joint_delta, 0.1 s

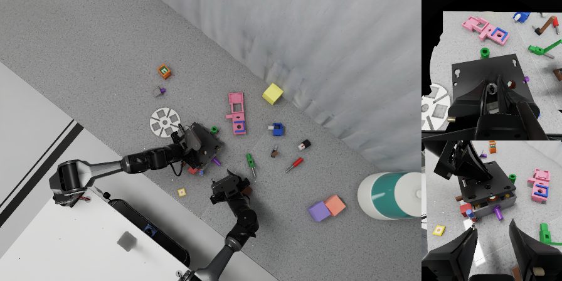R joints -1 99 -70 55 59 -90, 386 -144 86, 32 70 -64, 91 -41 1, 53. L joints -38 110 -93 17 41 -32, 422 -4 91, 61 -22 -76, -32 -95 2, 18. Camera 274 -165 1503, 13 9 -99, 61 -79 1

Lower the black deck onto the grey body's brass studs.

R500500500500500500499 L488507534554458449482
